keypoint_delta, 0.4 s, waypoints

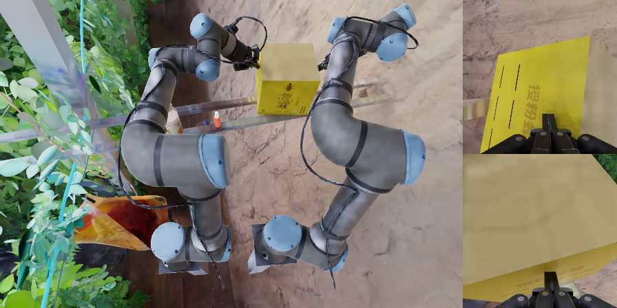R 348 679 787, -61 77 18, 28 0 96, 0. L 99 677 803, 65 71 28, 71 -70 12, 1. Camera 2672, -1 87 50, 100 1 0

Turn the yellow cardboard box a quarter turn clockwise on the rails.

R496488499501500506499500498 L504492500497503499503497501
